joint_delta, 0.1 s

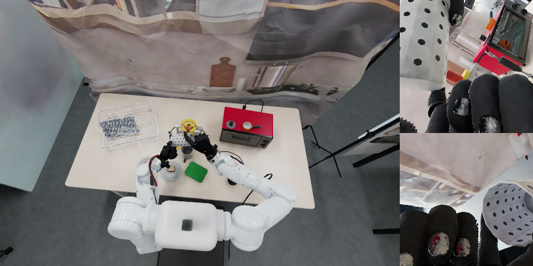R joints -48 -41 14 -110 -81 31 -30, 436 30 337, 54 69 -49, -30 -38 -87, 62, tips -30 -110 198, -22 -201 197, -4 -127 90, 6 -125 86, 10 -126 69. L joints 107 -98 -101 -116 -13 31 -33, 416 106 289, 30 -65 70, 71 -33 -62, 62, tips -49 113 192, -38 192 188, -11 134 94, -1 132 79, 10 126 67. Camera -47 -36 1305, 46 2 -89, 7 -100 1

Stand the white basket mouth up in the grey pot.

R500501500500501502503457t500500500i500500500 L500500499500500500499527t484493496i481517499
